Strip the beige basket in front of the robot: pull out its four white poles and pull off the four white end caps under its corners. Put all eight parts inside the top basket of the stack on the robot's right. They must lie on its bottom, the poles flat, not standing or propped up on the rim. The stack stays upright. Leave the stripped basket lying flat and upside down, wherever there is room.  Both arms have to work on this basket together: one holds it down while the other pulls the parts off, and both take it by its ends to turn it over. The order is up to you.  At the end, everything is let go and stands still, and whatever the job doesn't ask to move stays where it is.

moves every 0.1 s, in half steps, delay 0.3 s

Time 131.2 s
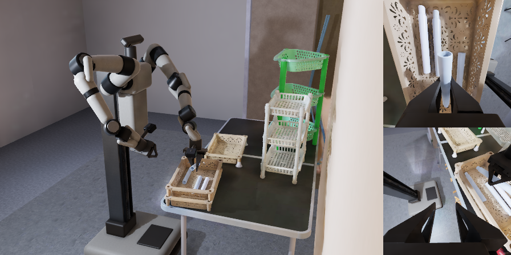C520 R455676629543568559581500441042e387573623 L502693619498598479402502521015e480609701

R503498503 L494506500501500502513e505514505
L496500501501500502511
L497502503
hold
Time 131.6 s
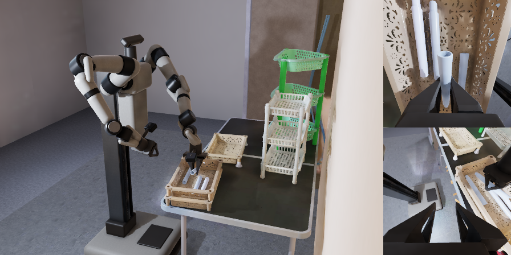C520 R456675630543567560581500442042e387573623 L502697619498598479402503522020e479612700

hold
hold
L499488502
L499476502
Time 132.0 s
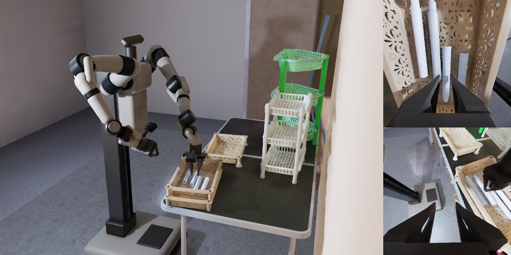C520 R456675631544567560581500442042e387573623 L502698619497598480402502522026e480613701

L497462503487500503500
L501458511478500504500
L513462527474498503500
L521468535474494503500
L514482525483496501500
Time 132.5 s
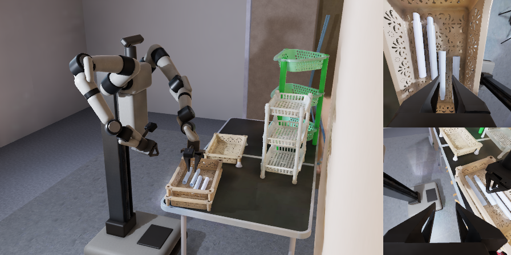C520 R456675631544567560581499442042e387573623 L498691617493596473403500523026e484614706

L505486518484498504500
L499476510480498505500
L499470510478498504500
L505490512489498501500
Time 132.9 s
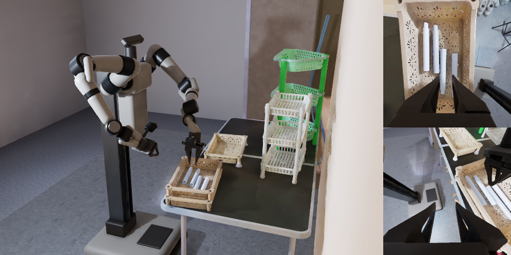C520 R456675631544567560581499442042e387573623 L499685622492591459402501522026e493619721

L504492509491500502500
L501486502489500501500
L499482502487500501500
L503488505489498501500
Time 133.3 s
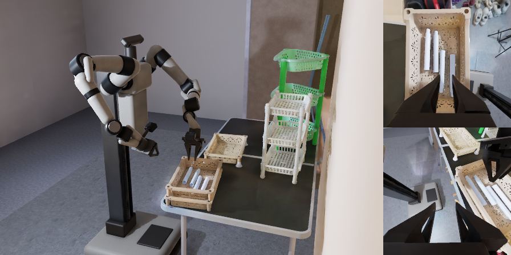C520 R456675631544567560581499442042e387573623 L499681624490586450402501521026e496623729

L501490504491498502500
L503490503491498502500
L499488502491500502500
L501490502492500500500
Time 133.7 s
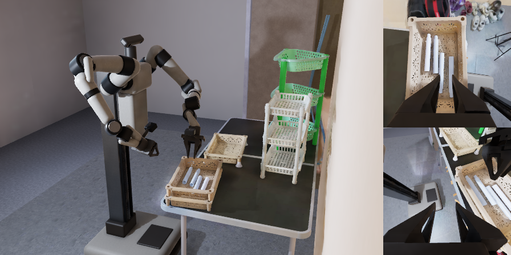C520 R456675631544567560581499442042e387573623 L498678624488582444402501522026e497625733

L504494501
L504496501
L502498499
L502496499
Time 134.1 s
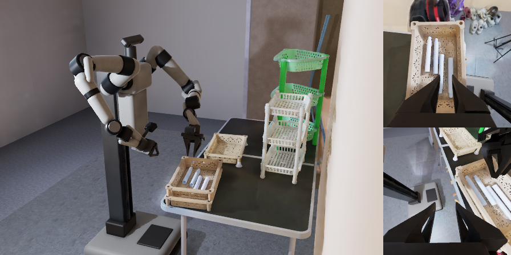C520 R456675631544567560581499442042e387573623 L497677625488580441402501522026e497626735

L502496499
L502496499
hold
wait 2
R525498513493486496500 L514502525501494502500
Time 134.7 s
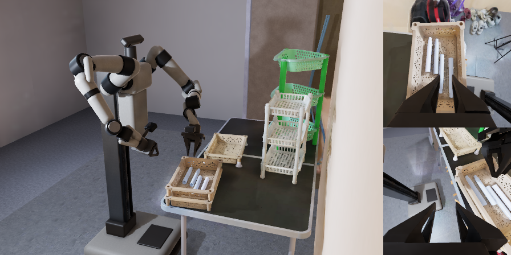C520 R456675631544567560581499442042e387573622 L498676625488579440402501522026e498626736

R551498527488474490500 L527506551503488505500
R571496537485468485500 L541514570507484506500
R569496534483470485500 L541522576509484505500
R565500533483470487500 L538516571507484504500
R568496532483470485500 L534514570505486505500
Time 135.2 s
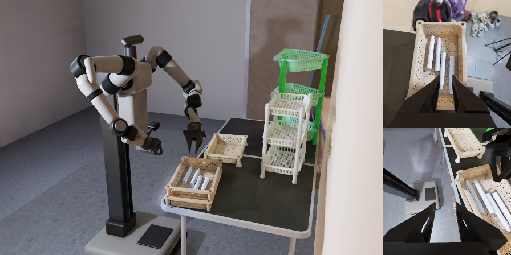C520 R462675634539568562587494452042e389575621 L501675630489578439401499517026e498627741

R567496534483470485500 L536516572507486506504
R565498535483470487500 L538518573507484504504
R567498534483468487500 L536516571507484504500
R567498536485468487500 L532516571507486506500
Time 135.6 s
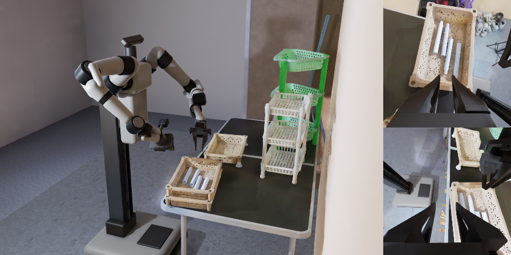C520 R474675641533572561594480473042e394581617 L508677643492580440400495507026e499628752

R565498533485468487500 L534516572507486506500
R563502528482470489500 L536514572507484504500
R565502527480470488500 L534514572507484504500
R567502529483470487500 L532514571507486506500
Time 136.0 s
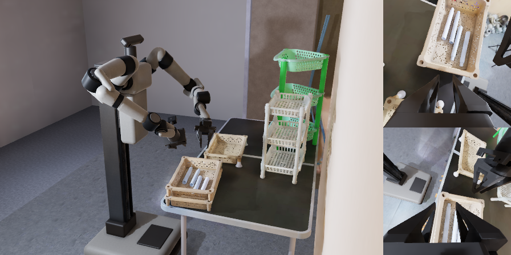C520 R487674648527575560595469496042e402587614 L515679655496581441400492497029e498629762

R565508529483470487500 L534516572507486506505
R562512530483470487500 L534514572505486505505
R561516534485468487500 L532514569505486505500
R564518533485468487500 L533512567505486505500
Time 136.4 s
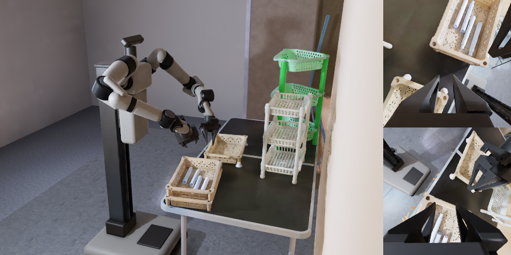C520 R500675654521580556590462520042e412595612 L522681669499583444402489486030e497628772

R562522532485470487500 L531510567504484507500
R561524536485470487500 L530510564504484507500e486498535
R559526535485470487500 L531512567506480508500
R559526535485470487500 L528516568507478510500
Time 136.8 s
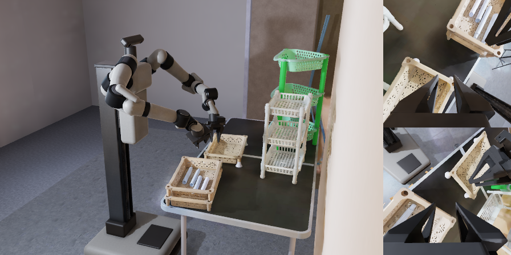C520 R512677659518585550579458544042e424604614 L529683682502584446404487475033e495626780

R561524534485470487500 L528516570507476510505
R561526534484470489500 L532516571508474508505
R561524536484470489500 L533518576510474509500
R562522536485470487500 L533520576511474512500
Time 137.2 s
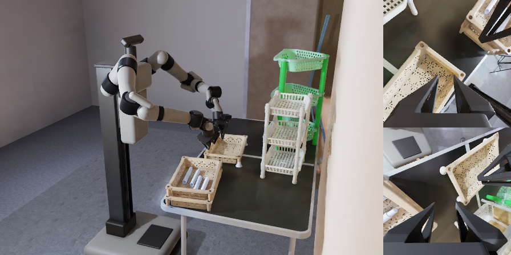C520 R524682665516588544564457564042e437612619 L536683694505585448409482462034e493625786

R564520537485470485500 L535518576511472512500
R562520536485470485500 L533516574509472511500
R563518541487470486500 L531516573509472511500
R565516541487470486500 L531516573509472511500
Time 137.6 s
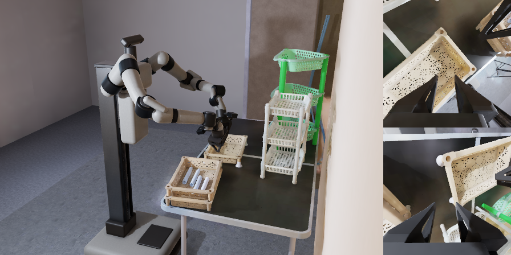C520 R535688671514592536545462581042e451618629 L543685706509588453419480445037e491624790

R541506532494482492500 L531516573509474511500
R514498525501494498500 L531516573509474511500
R503496505 L531514573507472510505
R502500494 L532512571507472510505
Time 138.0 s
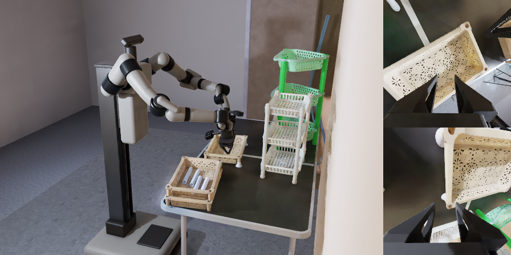C520 R547692676516594529524468592042e463621642 L550686719512590459432478430037e490623793

R500500494 L532514571509474513505e509474498
R499500496 L532512571509474513500e512468495
L533500559506476508500
L533498551505478504500
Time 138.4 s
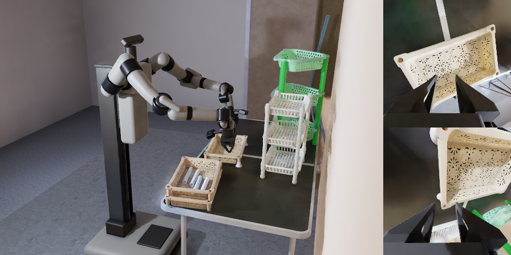C520 R548692678516594529522468592042e465621644 L557689733513593466448477417041e490622793

L523504542505484505500
L510504522501492504500e508474492
L509500513501494502500e510468493
L512496516501492502500
